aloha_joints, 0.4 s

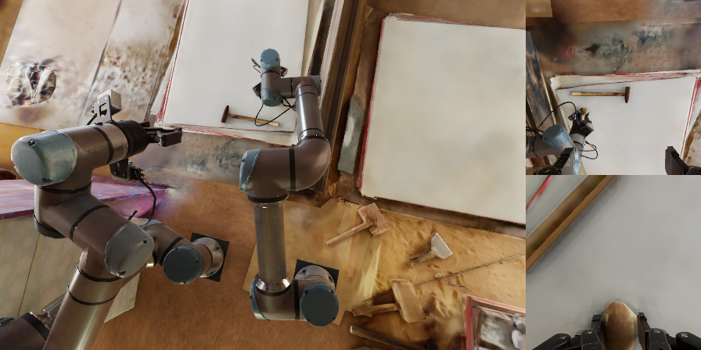R joints 104 -26 54 -118 -89 63, 768 112 37, 0 0 -100, 75 67 0, 38. L joints 72 -127 111 -104 -81 -15, 374 283 564, 52 -1 -86, 0 100 -1, 88. Camera 213 -87 1136, 16 15 -98, 23 -97 -11
[1.265, -2.223, 1.942, -1.808, -1.422, -0.256, 1.00, 1.818, -0.461, 0.948, -2.052, -1.560, 1.100, 0.44]

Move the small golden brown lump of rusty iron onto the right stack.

[1.265, -2.223, 1.942, -1.808, -1.422, -0.256, 1.00, 1.794, -0.598, 0.950, -1.917, -1.561, 1.076, 0.00]
